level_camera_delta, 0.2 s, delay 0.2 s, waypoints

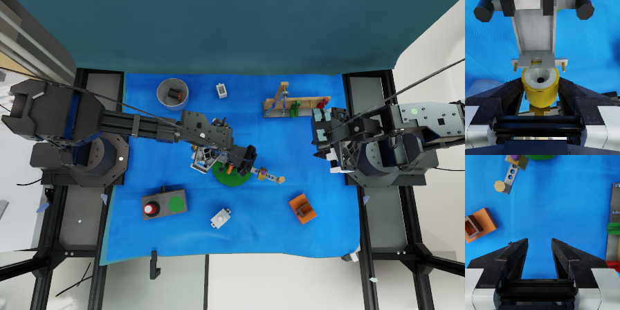R 233 570 153, -34 94 -1, -5 0 100, 28. L -77 663 178, -31 94 15, -41 1 -91, 38. Camera 772, 2 97 23, 100 -2 0

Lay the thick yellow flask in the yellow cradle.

R499499500500500500501 L498504502500498502490
